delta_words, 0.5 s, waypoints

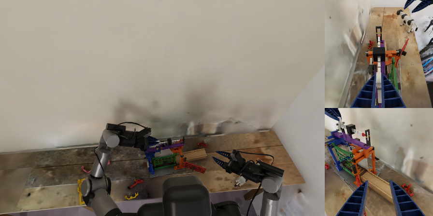R 286 934 421, -72 33 61, 65 0 76, 38. L -60 892 493, 84 52 17, 19 1 -98, 8. Camera 1203, -2 76 65, 100 3 0

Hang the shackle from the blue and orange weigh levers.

R right 0 close 1 L right 8 away 1 tipaway 0 close 8
